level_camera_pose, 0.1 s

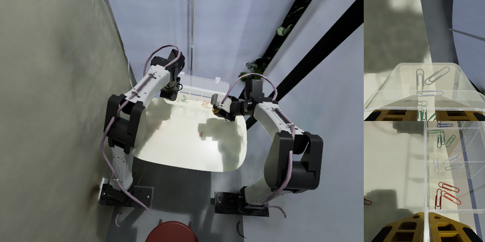R 151 723 351, -68 68 28, 22 -18 96, 2. L -38 740 434, 4 99 16, 22 -16 96, 14. Camera 817, 1 92 38, 100 -1 0
R538681338432568528522482596002 L490685359504599516522484596014

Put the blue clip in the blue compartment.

R538681338432568528522482596000 L491676358507597523522476595014
